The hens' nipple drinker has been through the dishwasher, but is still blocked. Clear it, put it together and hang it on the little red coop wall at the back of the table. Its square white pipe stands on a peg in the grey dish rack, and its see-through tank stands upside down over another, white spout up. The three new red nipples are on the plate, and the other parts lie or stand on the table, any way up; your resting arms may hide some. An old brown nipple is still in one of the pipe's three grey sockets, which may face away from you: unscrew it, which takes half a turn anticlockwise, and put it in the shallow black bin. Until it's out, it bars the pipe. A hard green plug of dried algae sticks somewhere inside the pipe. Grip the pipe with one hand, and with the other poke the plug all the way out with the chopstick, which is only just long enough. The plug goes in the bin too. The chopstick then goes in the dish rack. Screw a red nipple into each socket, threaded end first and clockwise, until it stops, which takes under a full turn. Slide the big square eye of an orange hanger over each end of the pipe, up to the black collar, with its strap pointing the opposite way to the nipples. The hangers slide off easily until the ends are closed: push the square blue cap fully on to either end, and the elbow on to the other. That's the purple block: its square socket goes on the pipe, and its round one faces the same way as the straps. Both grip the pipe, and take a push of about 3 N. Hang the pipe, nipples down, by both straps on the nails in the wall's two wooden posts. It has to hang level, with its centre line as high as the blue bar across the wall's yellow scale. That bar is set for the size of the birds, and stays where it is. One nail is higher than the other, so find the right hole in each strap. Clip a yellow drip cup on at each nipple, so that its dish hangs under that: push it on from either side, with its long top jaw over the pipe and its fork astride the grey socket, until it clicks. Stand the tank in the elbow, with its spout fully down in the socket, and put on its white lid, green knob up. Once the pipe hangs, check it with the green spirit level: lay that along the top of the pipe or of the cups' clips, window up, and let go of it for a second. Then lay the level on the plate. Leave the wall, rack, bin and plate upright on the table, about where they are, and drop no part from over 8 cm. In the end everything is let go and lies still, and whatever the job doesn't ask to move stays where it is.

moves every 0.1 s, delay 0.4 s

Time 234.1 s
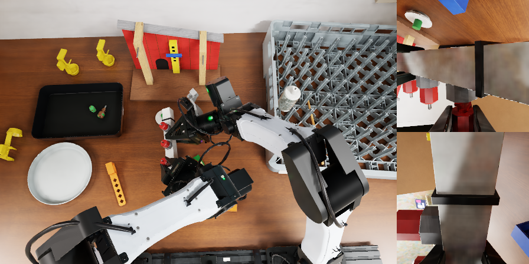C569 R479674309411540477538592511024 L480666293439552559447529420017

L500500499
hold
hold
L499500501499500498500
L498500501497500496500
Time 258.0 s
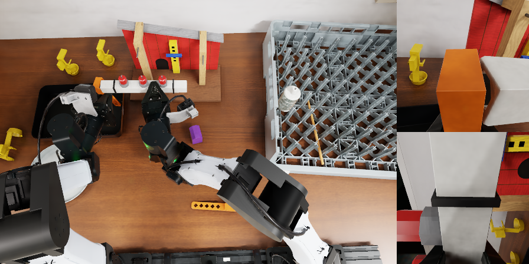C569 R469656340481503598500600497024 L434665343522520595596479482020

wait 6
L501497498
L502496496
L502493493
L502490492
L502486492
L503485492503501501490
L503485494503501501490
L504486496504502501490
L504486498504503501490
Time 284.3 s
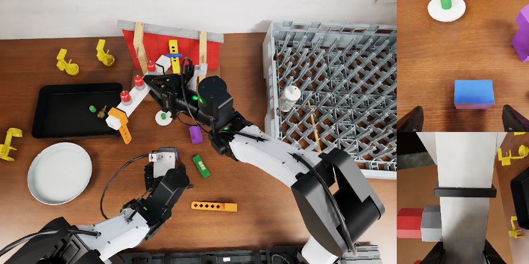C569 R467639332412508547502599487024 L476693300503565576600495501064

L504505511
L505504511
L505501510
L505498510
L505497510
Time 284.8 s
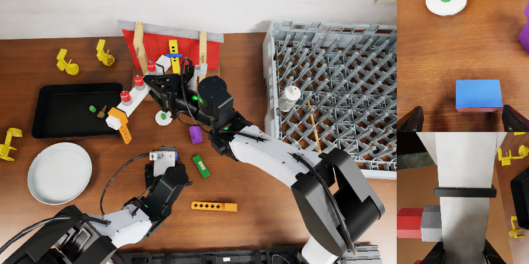C569 R467639332412508547502599487024 L475697301502567575600496500064

L505497510
L505497510
L504498508
L502500504
hold
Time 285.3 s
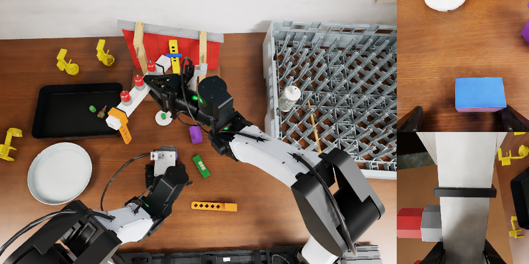C569 R467639332412508547502599487024 L475698302502567574600497500064

hold
hold
hold
hold
L500500500500500500460
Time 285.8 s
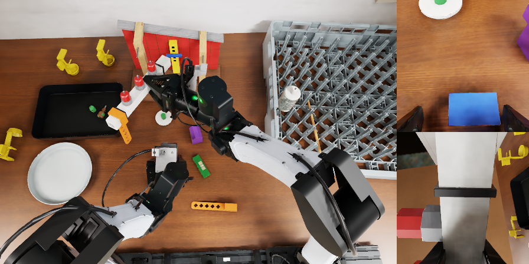C569 R467639332412508547502599487024 L476697304503567575600496499064

L500500500500500500460
L500500500500500500475
L500500500500500500489
L500500500500500500489
L500500500500500500489
R499501500499498500490 L500488498
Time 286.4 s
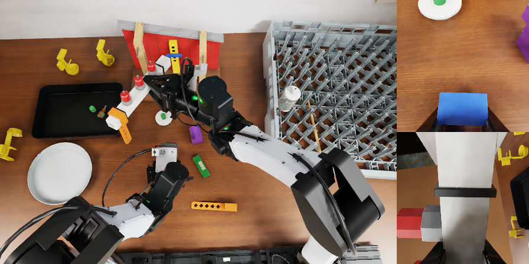C569 R467639332412508547502599487024 L476697304504567575600496499031

R498503501499496500490 L499476495
R497504501499493500490 L497462492501501499490
R495504500499491500490 L499451493504501496490
R494504498499490499490 L500453493505501495490
R495503496499490499490 L499455490504501495490
R496503494499490499490 L497458487503501496490
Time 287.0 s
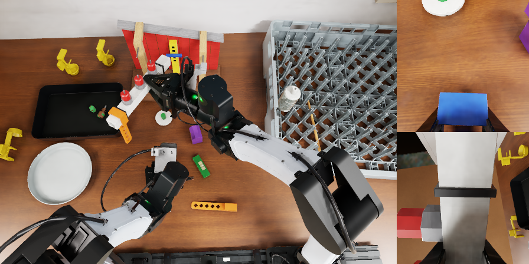C569 R467640333411508545502599487024 L475693301502569572600499499031

R497504494499490499490 L496455486503502495490
R497504494499492499490 L500466492504501495490
R501504491499493499490 L500466491503501495490
R504503488499494500490 L496467486501501497490
R507504487499494499490 L495457484502501495490
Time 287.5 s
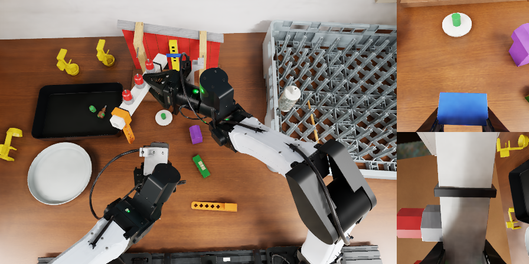C569 R466640334407508536503599486024 L471677296503568573600498497031

R507504488498496499490 L500464491504501494490
R510505483498496499490 L501466490503502495490
R513503479499496499490 L497468485501502497490
R517499475499497500490 L496459482502502496490
R514490479501497501490 L499466489503502494490
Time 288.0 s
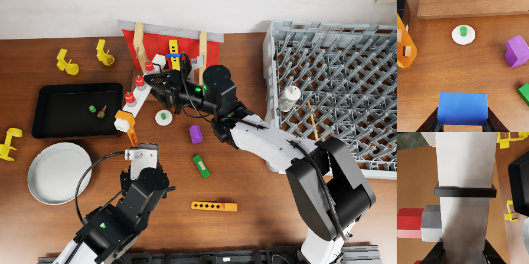C569 R467641333405508531504599486024 L468663292506566575600495497031

R512485481502497502490 L499469490503501495490
R511487482502498501490 L497473488501502497490
R511492482 L497471488501501497490
R510493483 L498472489502501496490
R508493486 L500481492501501496490
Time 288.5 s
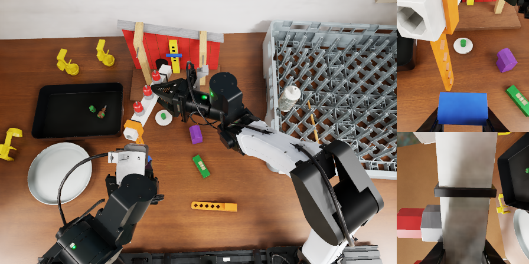C569 R471644329405510529505599484024 L466651287508566575600493495031

R507492487 L499485496501501497490
R507492488 L499487497
R507491488 L500487498
R506491488 L498489499
R506492488 L498494499
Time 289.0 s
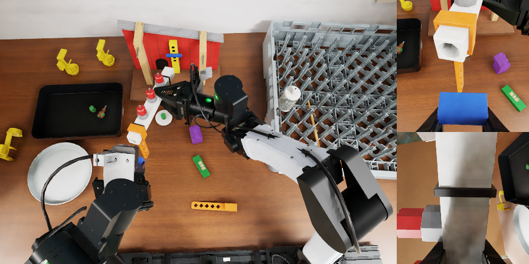C569 R473644327405511529506598483024 L465642284511565575599491494031

R505492489 L500498501
R505492489 L501499503
R504492492 L502500506
R502496495 L502498505
R501501498 L502497503
